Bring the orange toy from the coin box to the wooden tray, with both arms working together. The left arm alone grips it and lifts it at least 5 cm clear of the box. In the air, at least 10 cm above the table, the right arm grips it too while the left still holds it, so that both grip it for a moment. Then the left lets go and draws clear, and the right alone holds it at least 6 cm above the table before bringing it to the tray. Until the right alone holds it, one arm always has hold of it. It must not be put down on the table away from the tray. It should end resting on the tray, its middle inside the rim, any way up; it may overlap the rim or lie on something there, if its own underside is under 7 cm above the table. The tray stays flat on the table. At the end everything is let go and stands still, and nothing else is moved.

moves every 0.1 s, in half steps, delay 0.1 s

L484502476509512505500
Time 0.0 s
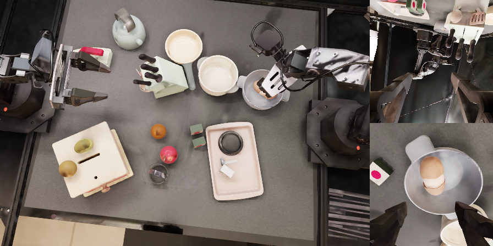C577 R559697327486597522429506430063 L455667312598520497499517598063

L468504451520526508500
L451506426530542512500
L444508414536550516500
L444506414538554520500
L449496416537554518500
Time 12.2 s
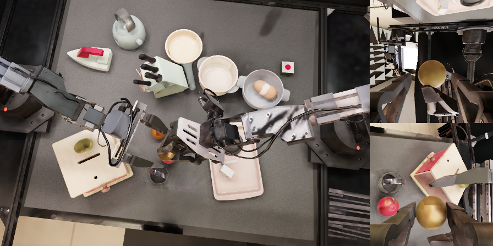C577 R488670271428568487432432527037 L491668271591521464536502593062

hold
L473496508
L449490518
L414490534
L394490542
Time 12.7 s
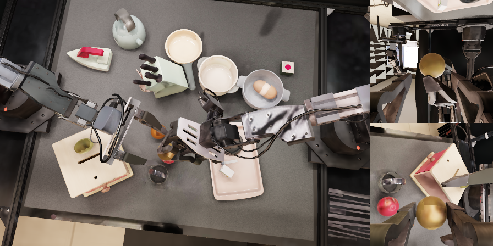C577 R488670271428568487432432527037 L486665273591519464537502593062

L398496542
L411502536
L446512521503498505500
L473518508501500506500
L489526501502500508500
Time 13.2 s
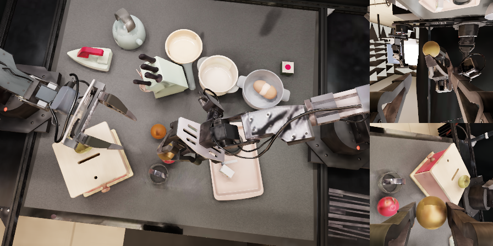C577 R488670271428568487432432527037 L469660281592518464536502593062

L493526499503502507500
L493524499503502505500
L496524500503500505500
L496518500
L499512498
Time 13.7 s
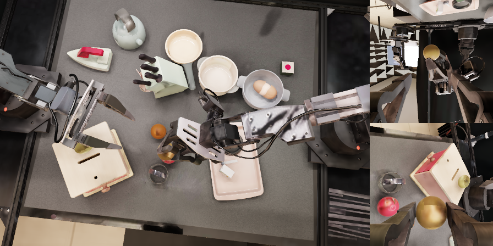C577 R488670271427568487432432527037 L469662281591520465536502593062

L498508496
L498504496
hold
hold
hold
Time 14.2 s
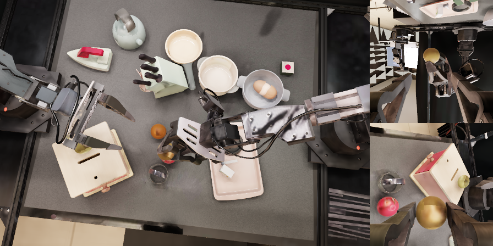C577 R488670271427568487432432527037 L469663281591521464536502593062

hold
hold
R528504493506490493490
R555502485511480486490
R594512478518468476490
R618520469523460469490
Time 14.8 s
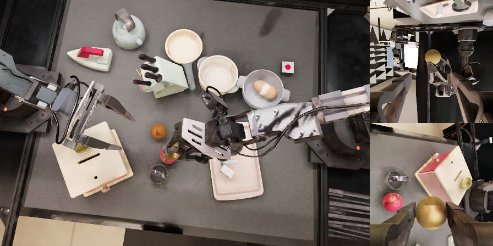C577 R495669270433572485426435516037 L469663280591521465536502593062

R634530461527454463490
R640540460528452460490
R641558462529450459490
R636568464530450461490
R623588470532450460490
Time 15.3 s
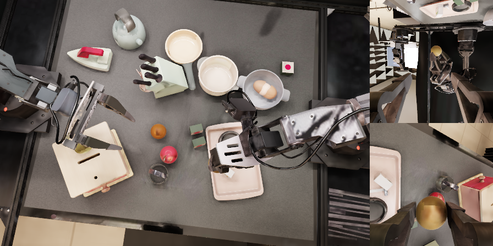C577 R524675263460590482414457474037 L469663280591521465536502593062

R613608473531450459490
R587626483529454462490
R570642489528460465490
R544630495518476476490
R530614497509488487490
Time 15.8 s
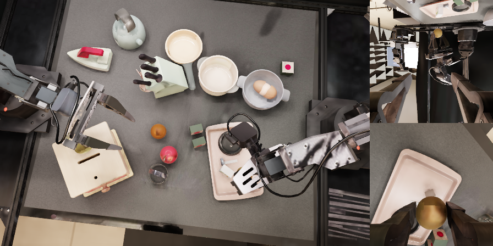C577 R540698259486599492420484442037 L469663280591521465536502593062

R518588500506496493490
R516572501504498494490
R516556501502498495490
R517548503501498493490
R517534503501500493490
